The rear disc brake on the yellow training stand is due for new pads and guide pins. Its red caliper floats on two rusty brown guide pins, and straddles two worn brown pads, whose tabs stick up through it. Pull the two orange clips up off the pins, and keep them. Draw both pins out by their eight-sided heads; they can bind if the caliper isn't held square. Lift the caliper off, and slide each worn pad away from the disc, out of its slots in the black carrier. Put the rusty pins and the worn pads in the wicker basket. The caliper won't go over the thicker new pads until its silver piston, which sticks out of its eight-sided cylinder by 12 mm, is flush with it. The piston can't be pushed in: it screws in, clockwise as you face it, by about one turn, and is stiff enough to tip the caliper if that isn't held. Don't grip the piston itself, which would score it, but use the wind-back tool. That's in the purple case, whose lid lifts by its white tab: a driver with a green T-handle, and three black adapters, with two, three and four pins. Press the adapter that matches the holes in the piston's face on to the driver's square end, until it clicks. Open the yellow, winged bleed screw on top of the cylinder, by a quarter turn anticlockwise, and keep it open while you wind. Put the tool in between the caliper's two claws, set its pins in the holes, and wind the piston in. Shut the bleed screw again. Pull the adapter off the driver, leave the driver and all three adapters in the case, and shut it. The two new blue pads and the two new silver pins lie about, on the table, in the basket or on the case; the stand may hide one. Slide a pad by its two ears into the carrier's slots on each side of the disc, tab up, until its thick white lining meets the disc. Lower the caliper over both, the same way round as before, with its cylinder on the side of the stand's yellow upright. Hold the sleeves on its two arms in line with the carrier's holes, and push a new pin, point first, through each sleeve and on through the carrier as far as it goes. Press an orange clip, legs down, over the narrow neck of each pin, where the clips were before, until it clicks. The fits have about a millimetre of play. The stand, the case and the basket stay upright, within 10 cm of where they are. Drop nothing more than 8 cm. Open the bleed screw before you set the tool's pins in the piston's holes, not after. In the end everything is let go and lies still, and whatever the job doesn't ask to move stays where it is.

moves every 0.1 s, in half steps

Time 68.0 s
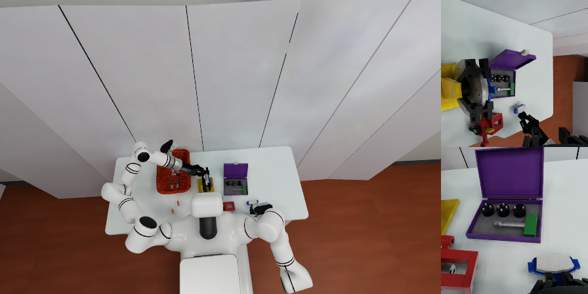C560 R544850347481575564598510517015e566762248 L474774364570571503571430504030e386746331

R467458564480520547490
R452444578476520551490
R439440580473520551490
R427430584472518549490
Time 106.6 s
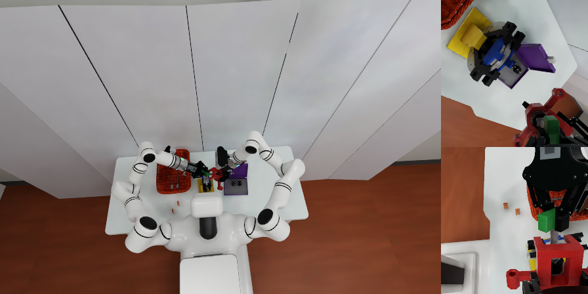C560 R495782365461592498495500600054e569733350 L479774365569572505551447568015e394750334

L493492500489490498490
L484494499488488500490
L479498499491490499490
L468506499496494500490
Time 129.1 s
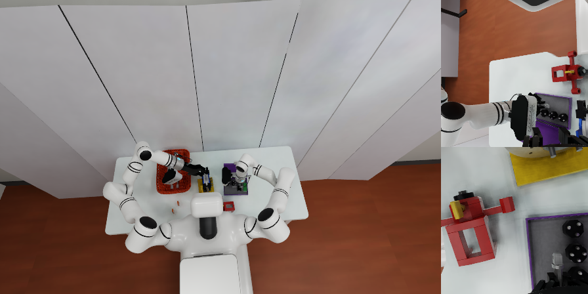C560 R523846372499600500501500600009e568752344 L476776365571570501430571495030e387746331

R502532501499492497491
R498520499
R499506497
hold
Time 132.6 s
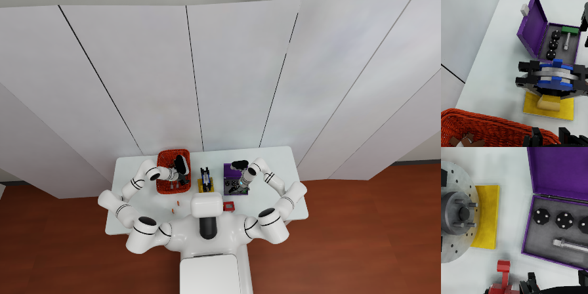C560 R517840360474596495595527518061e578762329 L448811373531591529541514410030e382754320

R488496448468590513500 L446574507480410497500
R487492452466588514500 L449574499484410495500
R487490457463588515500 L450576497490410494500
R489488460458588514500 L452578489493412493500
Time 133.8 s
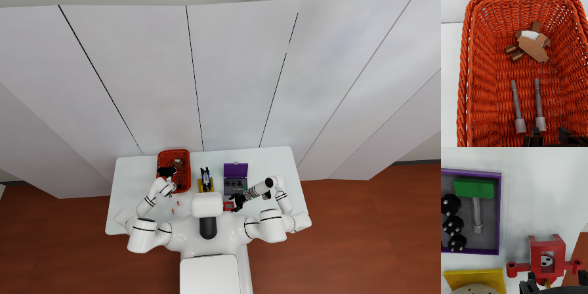C560 R511836342442581490516499401061e579774303 L428841373499593538600500501030e392775305

R496502502
hold
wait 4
R489514503 L500512504
R476528501 L499524509501500498500
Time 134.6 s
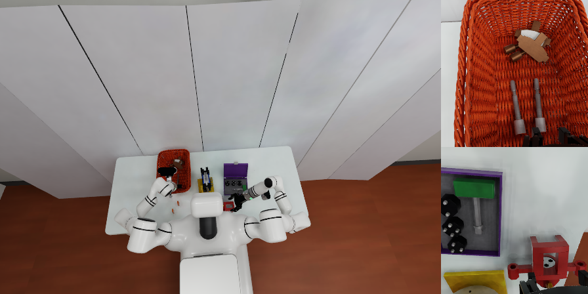C560 R509839343443581490516499401061e578775303 L429842374500593538600500501030e393775305

R467536496 L497536512502498497500
R466536498502502501500 L496544514502496497500
R473532498 L497540512
R480526495 L501532510
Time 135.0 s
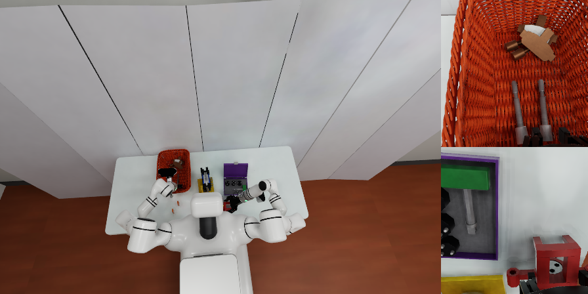C560 R504845342442581491515500401061e574778302 L428849377501592539600498503030e394776304

R488514497500500500460 L500520507
R495504497500500500460 L500512504
R498500499500500500460 L501504503502500501471
R498500499500500500460 L502502501502500501471
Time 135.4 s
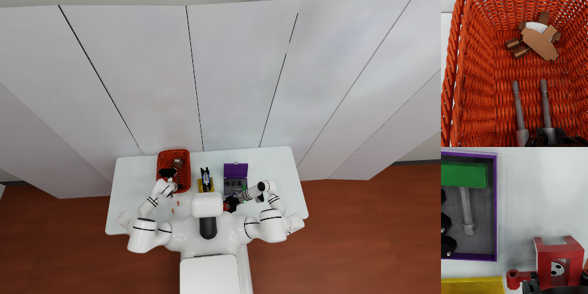C560 R503846342442581491515500401054e573779302 L428852378500592539600498503017e395777304

R498500499500500500460 L503500499500500500482
L501500498500500500485
L501500498500500500485
L501500498500500500485
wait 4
R500486500 L500488500
R500472500 L500474500
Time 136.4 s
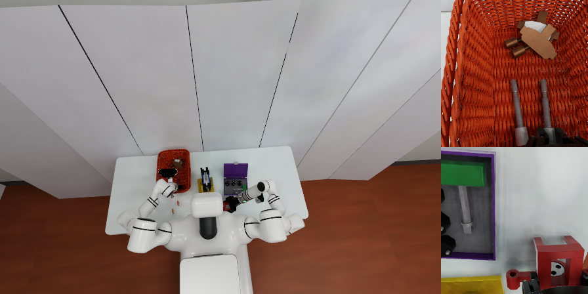C560 R503845341443581491515500401054e574778302 L429851377500592539600498503016e394776304

R501444506 L499464506500508500490
R502424508501500498490 L495462509499514502490
R500398514500498496490 L490450513498534503490
R497380520501498494490 L489438517495554504490
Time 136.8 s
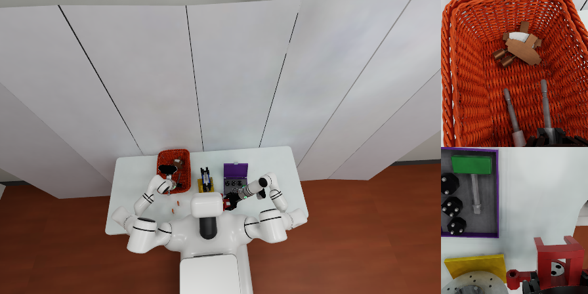C560 R503831342444582490514497401054e576776307 L429845377505593536599499489016e390773307

R488374530505496491490 L480418525498570503490
R481376531505494491490 L479404527499582502490
R461384544506494490490 L488412528500584500490
R447394552507496488490 L506426528501584498490
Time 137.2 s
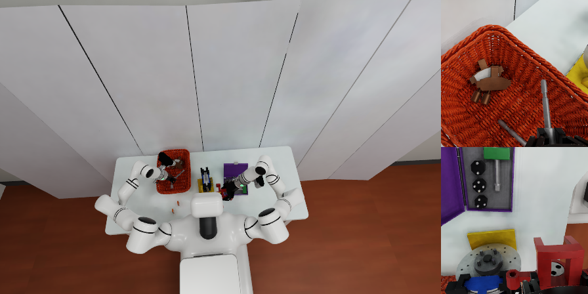C560 R499807348450586491513497401054e574766329 L427829380523594525576499435016e378754315

R422414565507496488490 L529446525504584493490
R410436574507496488490 L543458526506582490490
R399466579507496488490 L541472521505564489490
R396488581506496490490 L541478518505550489490
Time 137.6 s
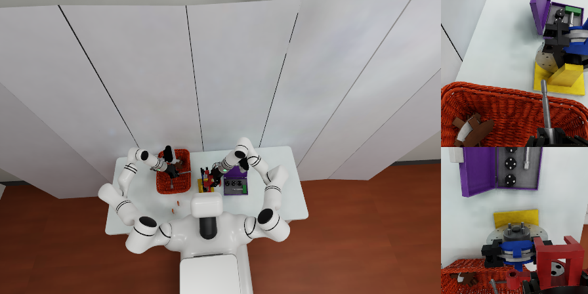C560 R481796365459591493514499401054e554750350 L434821384540591509523500403016e383747327

R411502567505496491490 L533488511503528495490
R429506555504498493490 L531490510502508497490
R460514530 L518496504
R479516511 L507498504
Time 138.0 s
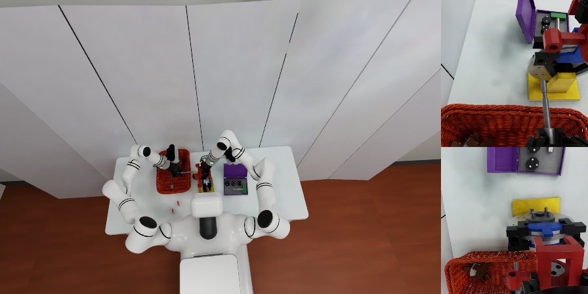C560 R469798374464593495515501401054e540743354 L438820385542590506515500401016e386747330

R494510501 L502498504
R496500502 L501498503
R496496502 L501496503
R496496502 L501496503
R496496502 L501498503
R497496501
R497496501
R497496501
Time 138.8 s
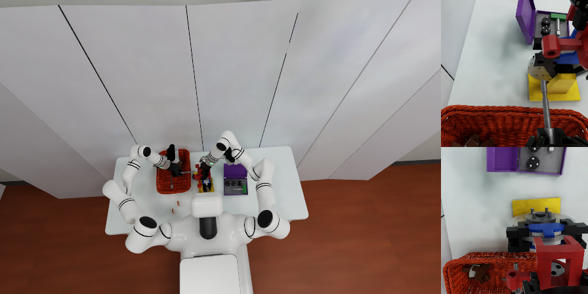C560 R469799374463593495515500401054e540744354 L439820385542590506515500401016e386747330

hold
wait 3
R500510500
R501520498
R504532498
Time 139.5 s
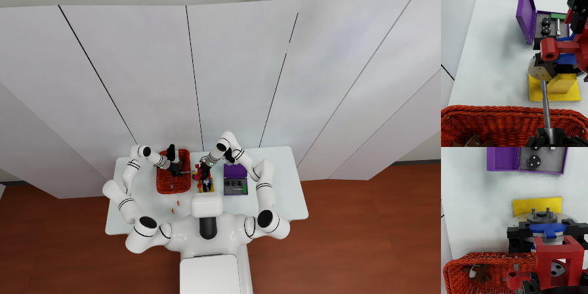C560 R469801375463593495515501401054e540745353 L439820385542590507515500401016e386747330

R504534498
R504530498
R504526498
R503516499
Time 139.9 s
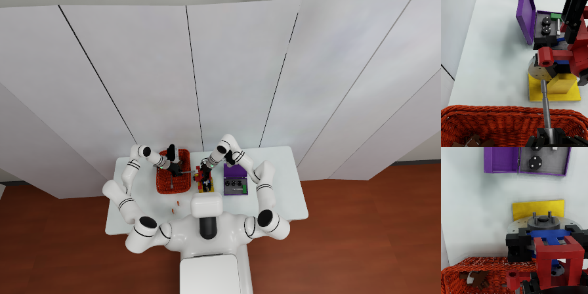C560 R470806375463593495515501401054e541748352 L439820385542590507515500401016e386747330

R501508498
R501504498
R501504498
R501504498
R501504498
hold
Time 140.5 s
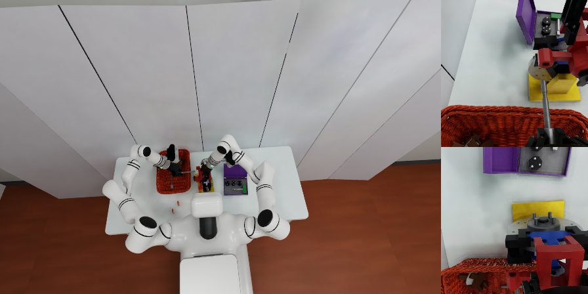C560 R470807375463593495515501401054e541749352 L439820385542590507515500401016e386747330

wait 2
R501508498
R501516498499498502490
R501524498
R500530500
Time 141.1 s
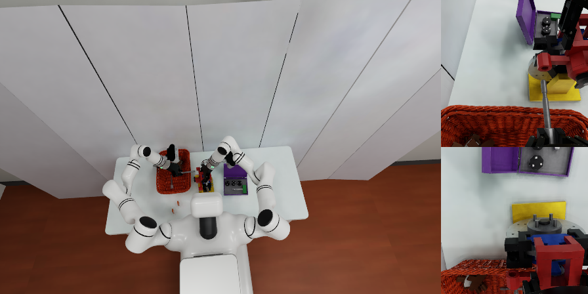C560 R470810375463593494516501401054e542750351 L439820385542590507515500401016e386747330

R501530498
R501528498
R500516500
R500506500
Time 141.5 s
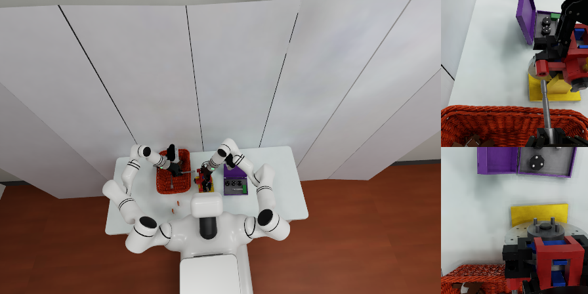C560 R470815374463593494516500401054e542753350 L439820385542590507515500401016e386747330

hold
hold
L508500503501500498490
L517500503503498495490
L528500503503498495490
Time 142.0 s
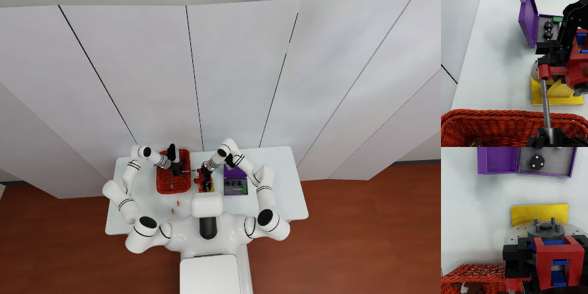C560 R470815374463593494516500401054e542753350 L440819386544590509516502401016e386747330

L532504498
L535504500
L545498504
L536500503
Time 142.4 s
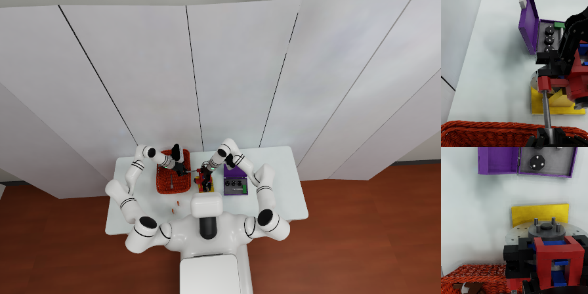C560 R470815375463593494516500401054e542753350 L446819387544589509516502401016e388748331

L533500504
L520500503
L509500501
L503502499
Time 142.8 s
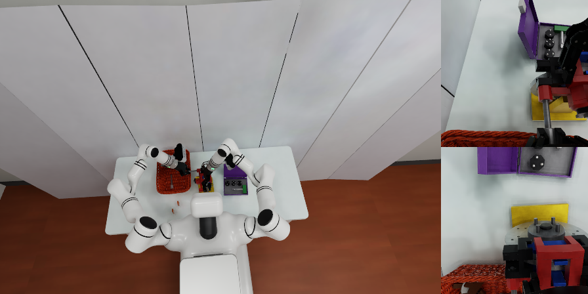C560 R470815374463593494516500401054e542753350 L449819387544589509516502401016e390748333

L503502499
L503502499
L503500499
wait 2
R499498502 L511500502498500499507
L520500503
L527500505
L527500505
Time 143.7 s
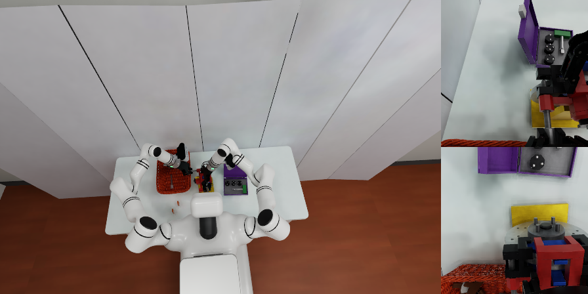C560 R470815374463593494516500401054e542753350 L453819388545589508516501401016e392748334

L527500505
L526500504
L513502501
L504500500
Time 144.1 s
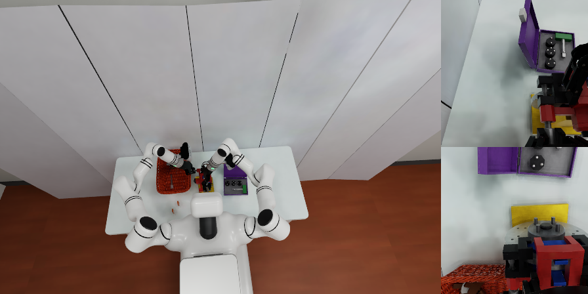C560 R470815375463593494516500401054e542753350 L457819388544589508516501401016e395748336

L504500500
L504500500
L504500500
L504500500
L504498500
L504498500
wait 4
L501500498501500498514
L501500498501500498513
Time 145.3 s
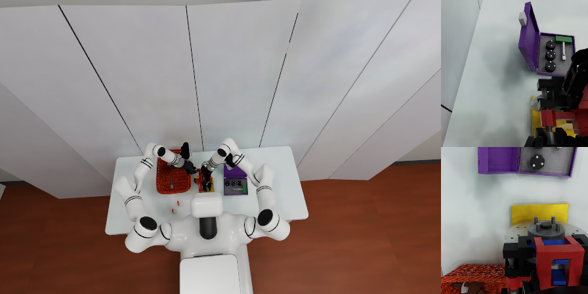C560 R470815375463593494516500401054e542753350 L459819389546589509516502401023e395749336

L495502497500500500508
L489504498
L491504499
L493502500
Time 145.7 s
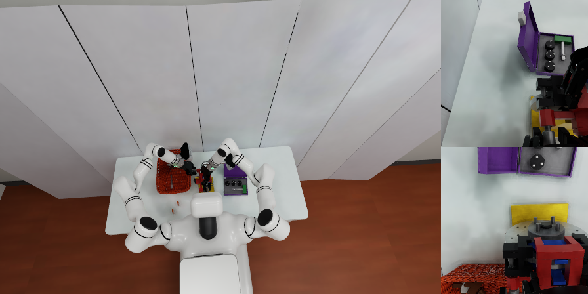C560 R470815375463593494516500401054e542753350 L458819388546589508516501401028e395749335

L488488500
L484474499
L480466497499498502500
L479466496
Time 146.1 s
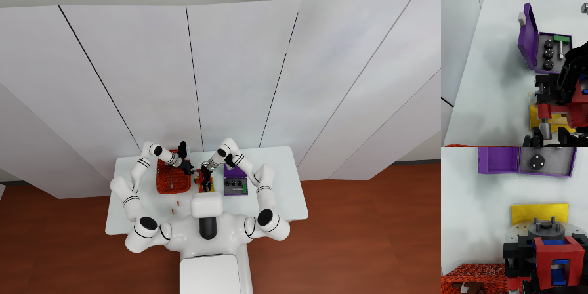C560 R470815375463593494516500401054e542753350 L455816388545589508516501401028e393747335

L474480493495482504500
L465498488491466506500
L444516477488446512500
L429526470485428517500
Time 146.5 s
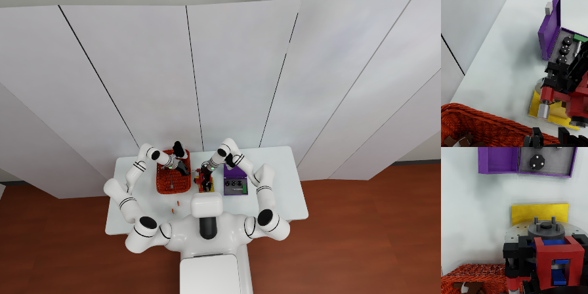C560 R470815375463593494516500401054e542753350 L447815384536592514548495412028e387746330

L424542467488420516500
L427554466489416514500
L432566465493416512500
L440572468495416511500
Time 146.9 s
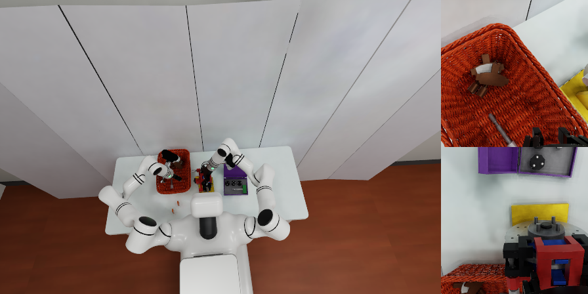C560 R470815375463593494516500401054e542753350 L433824379517596523588496452028e382750324

L446568466499418509500
L449560468503422507500
L462546474505442503500
L472534480503460502500
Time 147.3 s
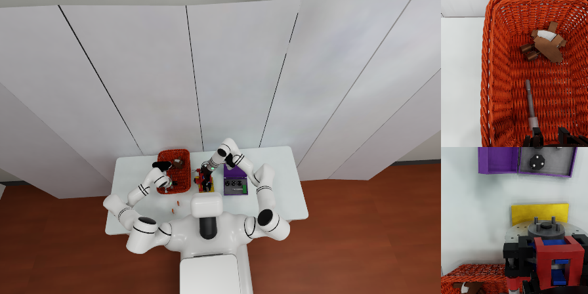C560 R470815375463593494516500401054e542753350 L421836373497596529600501509028e383760317

L485528493502480501500
L497528501500494500500
L502516501
L504506498
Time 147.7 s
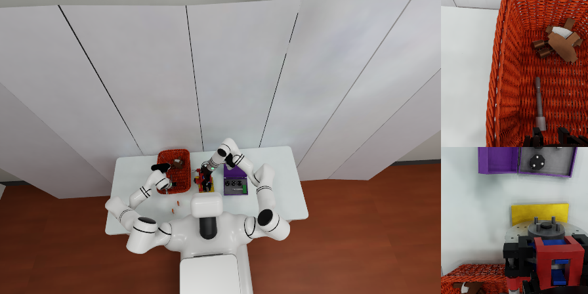C560 R470815375463593494516500401054e542753350 L420840373495596529599501515028e385763315

L503502499
L503502499
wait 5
L499514502503500499500
L497526505506500501500
L496540507507500500500
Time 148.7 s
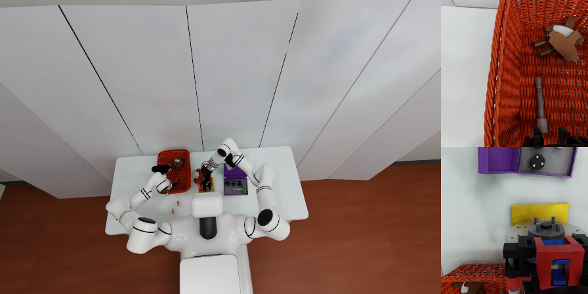C560 R470815375463593494516500401054e542753350 L420844374495595532599501515028e385765313

L497546512508500498500
L495540509
L497532508
L499520509
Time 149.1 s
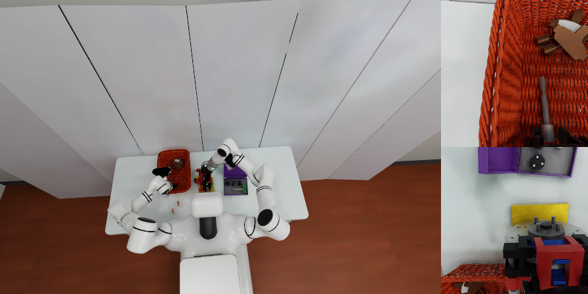C560 R470815375463593494516500401054e542753350 L419851376495594534599500515028e386767310

L501512506
L501504503502500501472
L501500503502502501472
L501498503500500500484
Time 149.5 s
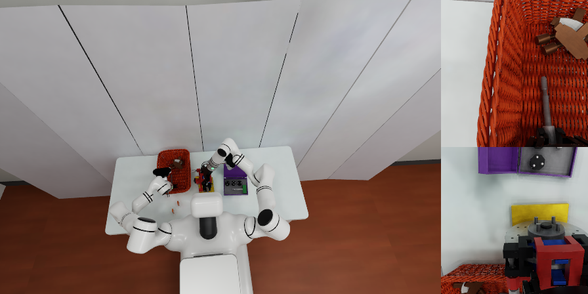C560 R470815375463593494516500401054e542753350 L419853376495594535599500515016e387768310

L501498503500500500485
L501498503500500500485
L501498503
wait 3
L500486500
L500470500
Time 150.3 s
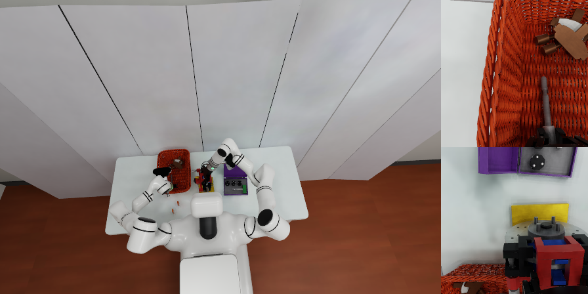C560 R470815375463593494516500401054e542753350 L419852376495594534599500515016e387768311

L502460504500510500490
L506458506499518502490
L511440505496542502490
L517424503494564501490
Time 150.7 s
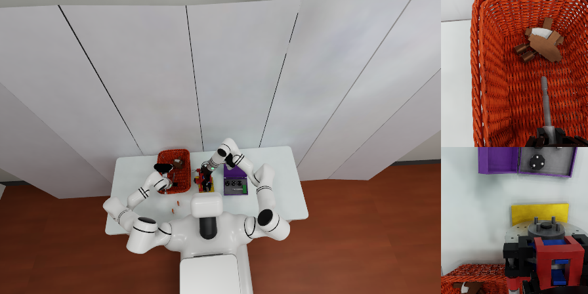C560 R470815375463593494516500401054e542753350 L423841376502595532600501491016e381759314

L505416491497580501490
L497416475498590499490
L496434446500590496490
L504450429501588494490
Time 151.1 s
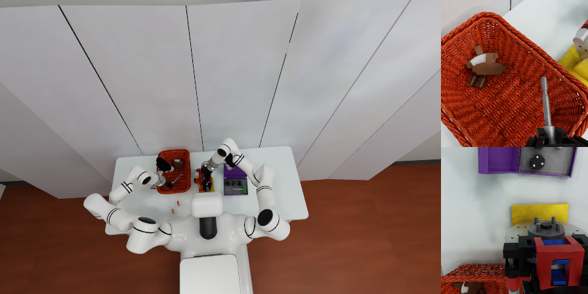C560 R470815375463593494516500401054e542753350 L425826369523595523571500429016e371743312

L532472421501586491490
L560476434506584487490
L573480454507568485490
L568482469505552489490
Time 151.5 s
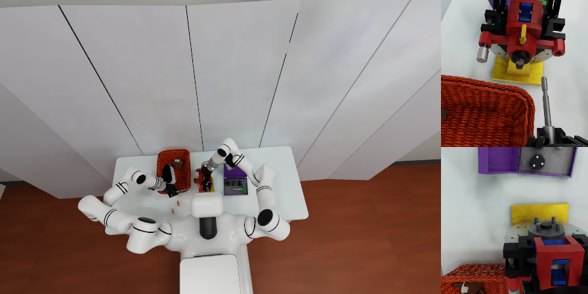C560 R470815375463593494516500401054e542753350 L436821357539592509522500402016e369740309

L554488489503530492490
L542494497500512496490
L519500500
L507500500
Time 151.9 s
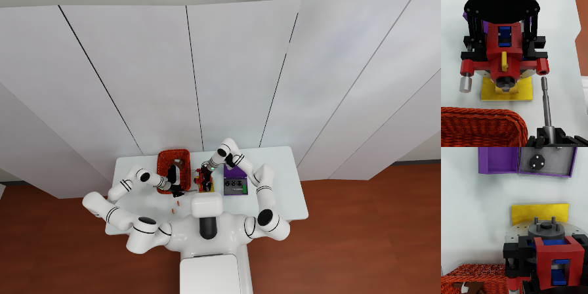C560 R470815375463593494516500401054e542753350 L443820356542590505513500401016e371741313

L501500498
hold
R500500500501502498490 L510502499501498503490
R500500500500504500490 L521504501501498506490
L531500503
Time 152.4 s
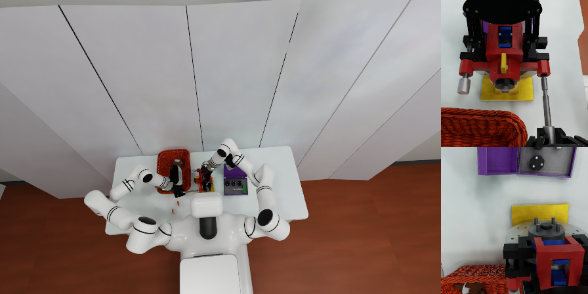C560 R470815375463593495515500401054e542753350 L445821356540591506514500401016e372741315

L535498505
L533500504
L533500504
L531500503
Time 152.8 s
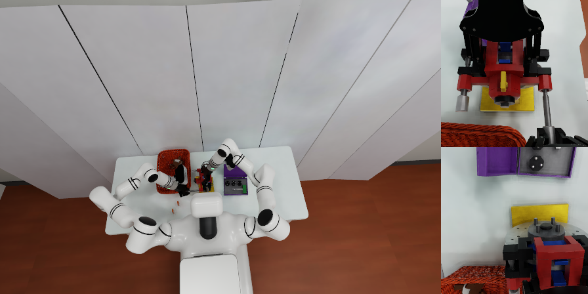C560 R470815375463593495514500401054e542753350 L450821357540591506514501401016e375743319

L529500502
L519500500
L507500500
hold
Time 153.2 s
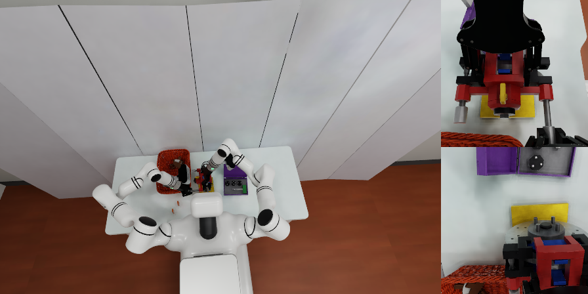C560 R470815375463593495514500401054e542753350 L454821357540591506514501401016e377743322

hold
L510500499500500500506
L519500500
L526500500
L528500501
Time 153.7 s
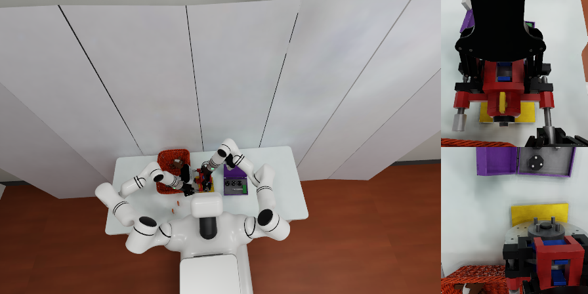C560 R470815375463593495514500401054e542753350 L457821358540591507514501401017e379744324

L528500501
L528500501
L519500500
L515498498
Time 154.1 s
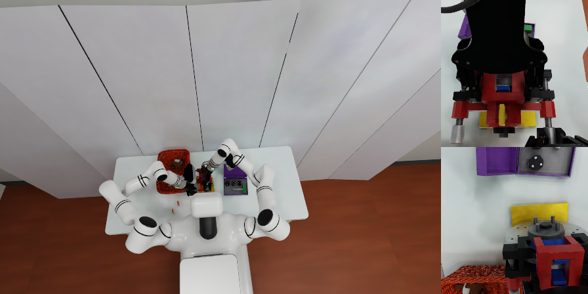C560 R470815375463593495514500401054e542753350 L460821358539592507514501401017e382745327

L511498497
L510498499
L510498499
L510498499
L511498497
L511498497
L510498499
L510498499
L510498499
L511498497
L511498497
L508498495499498497500
L506498494498496499500
L512498496
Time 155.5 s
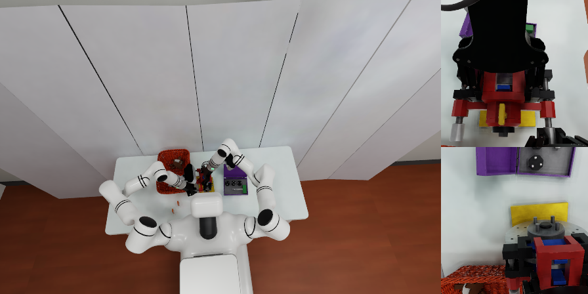C560 R470815375463593495514500401054e542753350 L460821358539592507516501401017e382745327

L518498497
L518498497
L515498498
L515496498
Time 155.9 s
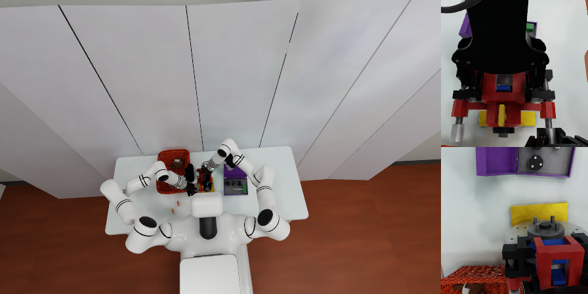C560 R470815375463593495514500401054e542753350 L461821358537593507516501401017e383745328

L515496498
L515496498
L515496498
L515496498
L515496498
L515496498
L515496498
L515496498
L515496498
L515496498
L508496498
L504496498
L504496498500500496514
L504496498499500497505
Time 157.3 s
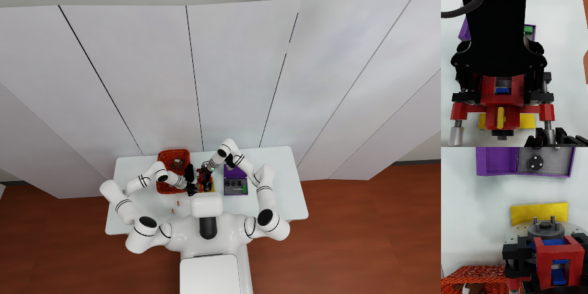C560 R470815375463593495514500401054e542753350 L461821358539592507515501401020e382745327

hold
hold
hold
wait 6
L500506500501502498500
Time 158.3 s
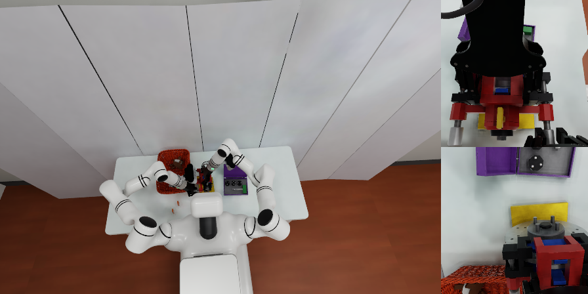C560 R470815375463593495514500401054e542753350 L461820358539592507515501401022e382745327

L497512501502504497500
L498512499499502497490
L499506497498500499490
L504500498500500500494
